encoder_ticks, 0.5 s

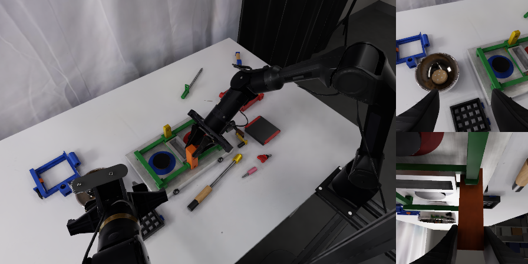R joints 14 112 -67 69 54 64, 320 1 108, -1 79 -61, -100 -2 0, 26. L joints -18 49 -35 -2 30 2, 261 224 228, 74 -19 -64, -27 -96 -2, 54. Camera 0 227 697, 49 -37 -79, -60 -80 0
2205,3321,1286,2830,2662,2781,26,1844,2605,1647,2027,2384,2072,54

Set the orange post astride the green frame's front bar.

2204,3326,1287,2836,2662,2769,14,1844,2605,1647,2027,2384,2072,53
